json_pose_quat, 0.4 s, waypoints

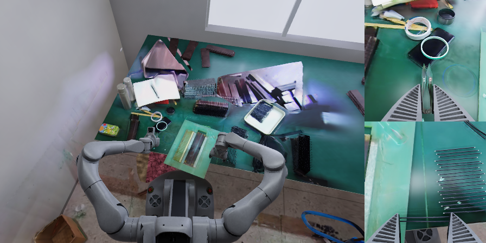R 508 -260 40, 13 -4 -99, -28 -96 0, 87. L 645 175 60, 58 -4 -82, -6 -100 0, 20. Camera -114 -37 1420, 56 1 -83, 2 -100 0
{"right": {"position": [0.508, -0.260, 0.040], "rotation": [0.012, 0.988, -0.141, 0.067], "gripper": 0.087}, "left": {"position": [0.645, 0.175, 0.060], "rotation": [0.011, 0.952, -0.029, 0.304], "gripper": 0.020}}

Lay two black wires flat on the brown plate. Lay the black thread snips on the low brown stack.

{"right": {"position": [0.537, -0.159, 0.039], "rotation": [0.022, 0.977, -0.167, 0.134], "gripper": 0.076}, "left": {"position": [0.683, 0.272, 0.061], "rotation": [0.008, 0.952, -0.021, 0.304], "gripper": 0.010}}
